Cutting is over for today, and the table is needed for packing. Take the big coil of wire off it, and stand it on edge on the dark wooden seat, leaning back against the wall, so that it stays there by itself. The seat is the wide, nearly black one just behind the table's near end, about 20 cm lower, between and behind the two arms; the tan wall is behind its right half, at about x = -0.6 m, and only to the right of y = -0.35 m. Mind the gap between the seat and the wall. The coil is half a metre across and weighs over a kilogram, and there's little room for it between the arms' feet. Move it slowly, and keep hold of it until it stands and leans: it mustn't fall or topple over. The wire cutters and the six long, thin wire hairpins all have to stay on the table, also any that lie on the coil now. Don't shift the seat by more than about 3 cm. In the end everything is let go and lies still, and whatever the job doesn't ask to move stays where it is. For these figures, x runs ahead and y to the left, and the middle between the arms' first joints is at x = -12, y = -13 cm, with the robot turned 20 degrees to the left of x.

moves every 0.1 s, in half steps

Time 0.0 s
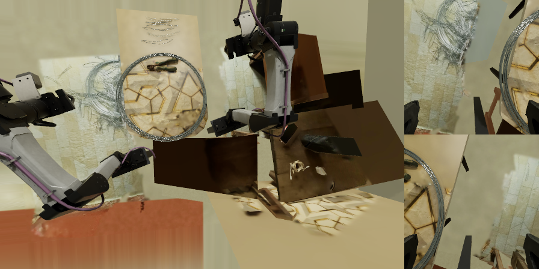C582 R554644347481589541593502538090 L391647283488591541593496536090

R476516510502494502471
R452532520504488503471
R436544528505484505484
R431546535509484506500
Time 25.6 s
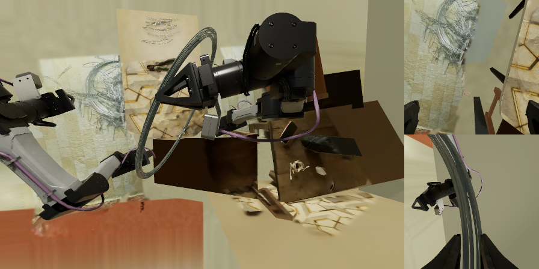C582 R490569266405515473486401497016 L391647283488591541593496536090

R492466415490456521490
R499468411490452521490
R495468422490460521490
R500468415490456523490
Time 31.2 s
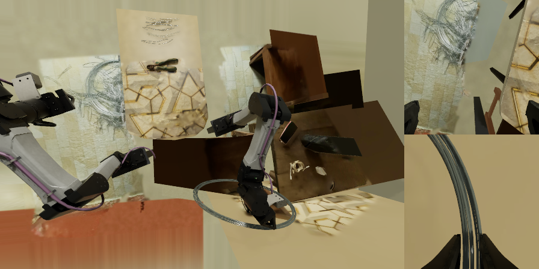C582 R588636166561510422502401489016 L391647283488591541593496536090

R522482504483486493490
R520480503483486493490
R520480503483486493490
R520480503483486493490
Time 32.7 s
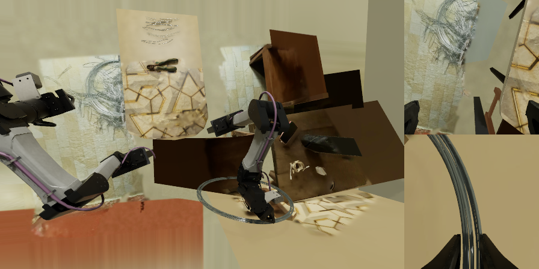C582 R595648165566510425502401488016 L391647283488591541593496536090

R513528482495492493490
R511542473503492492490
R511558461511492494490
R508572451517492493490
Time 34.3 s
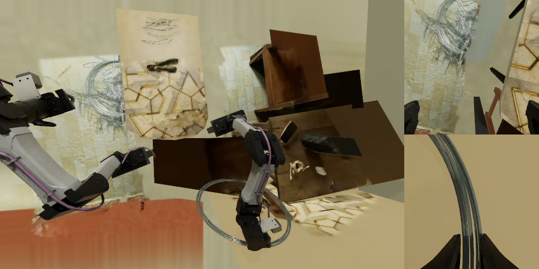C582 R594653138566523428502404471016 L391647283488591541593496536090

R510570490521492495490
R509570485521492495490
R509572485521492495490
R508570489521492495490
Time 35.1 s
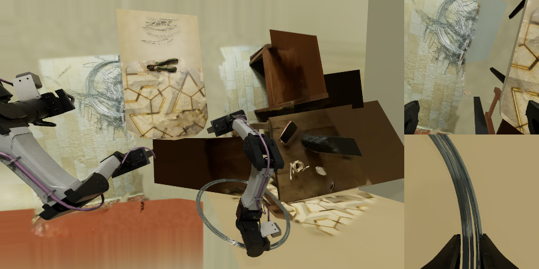C582 R593654134566526430502406467016 L391647283488591541593496536090

R510566502517492495490
R510566502515492494490
R510566502515492494490
R510566502515492494490
R510566502515492494490
R502544500511494496490
R494522497507498497490
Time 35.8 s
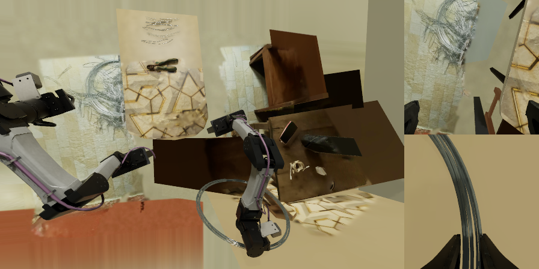C582 R593654134566526430502406467016 L391647283488591541593496536090

R490516498503500496514
R488508498501500496500
R488510500501500496518
R490522500507502495507
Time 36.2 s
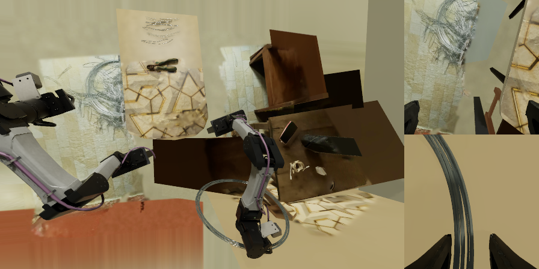C582 R593652134567525430505405471032 L391647283488591541593496536090

R491522503509504493520
R493526507512504492516
R493528519514504490518
R495534532516504491509
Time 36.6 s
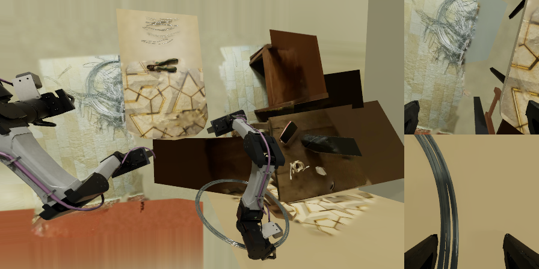C582 R592648135567523429506403475055 L391647283488591541593496536090

R490530559518504489505
R491564576533500487500
R493602568545498485500
R493622556551496486500
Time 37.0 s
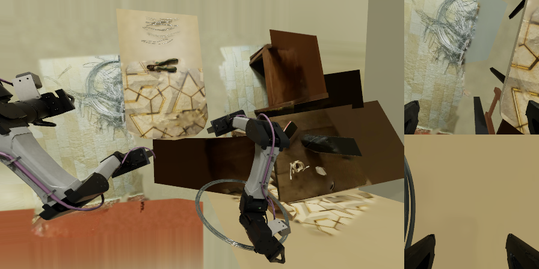C582 R589631145563512423507401490060 L391647283488591541593496536090

R500638536553494485500
R506646523555494485500
R510648514556494483500
R512650512556494483500
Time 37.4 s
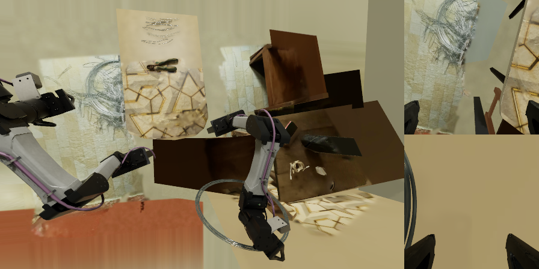C582 R588630147563512423507401491060 L391647283488591541593496536090

R512650512556494483500
R510646512556494483500
R510642510554494483500
R510642510554494483500
R510642510554494483500
R510642510554494483500
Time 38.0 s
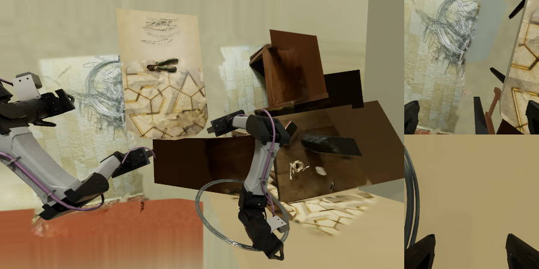C582 R588631147563513423507401490060 L391647283488591541593496536090

R510642510554494483500
R507628521551494484500
R501604529543496487500
R497568532530498491500
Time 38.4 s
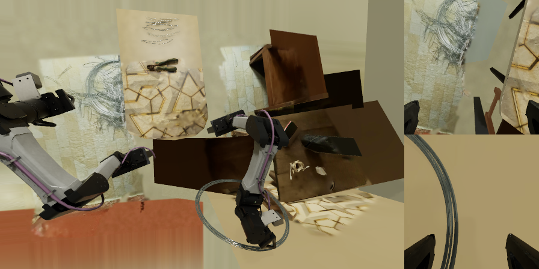C582 R588644150565522427503403474060 L391647283488591541593496536090

R495536530519498493500
R497516530513498494500
R499504530509498495500
R499504530509498495500
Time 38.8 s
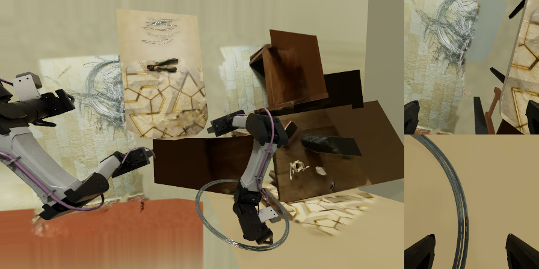C582 R587645152565523428502404472060 L391647283488591540593496536090

R499508530511498496500
R499514528511498496500
R500518522511498496500
R503518517511498498500
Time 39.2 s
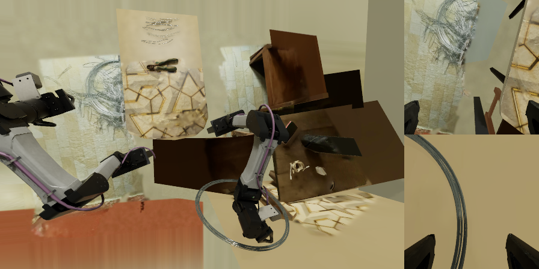C582 R586644155565523428502404472060 L391647283488591540593496536090

R504518513511498498500
R502518512511500498500
R502516512509500497500
R502514511509500497500
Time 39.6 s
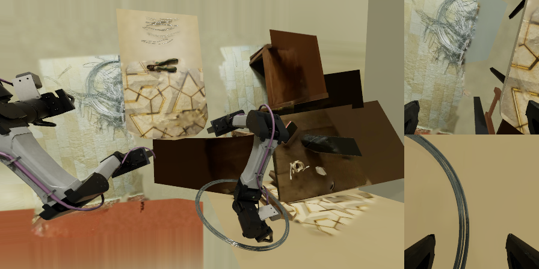C582 R587644155566523428502404471060 L391647283488591540593496536090

R502514511509500497500
R502514511509498497500
R502514511509500497500
R502514511507500497500
R502514511507500497500
R502514511507500497500
R502512511507500497500
R502510511507500497500
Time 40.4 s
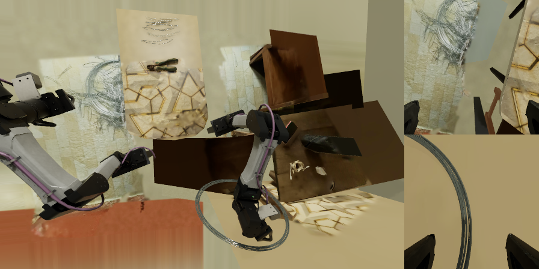C582 R587645155566524428502405470060 L391647283488591540593496536090

R503508509
R501508506
R501508506
R501508506
R501508506
R501508506
R501508506
R501508506
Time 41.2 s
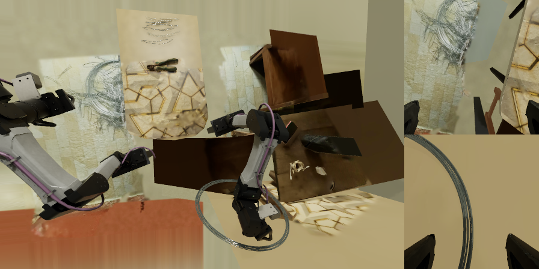C582 R587645156566524429501405469060 L391647283488591540593496536090

R501506504
R502504502
hold
hold
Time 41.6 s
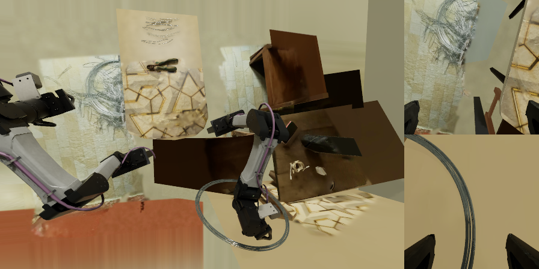C582 R587646156566525429501405468060 L391647283488591540593496536090

hold
hold
hold
hold
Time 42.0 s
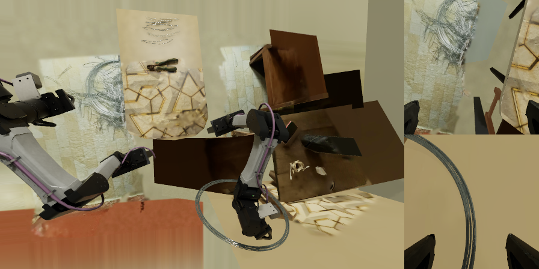C582 R587646156566525429501405467060 L391647283488591540593496536090

hold
hold
hold
hold
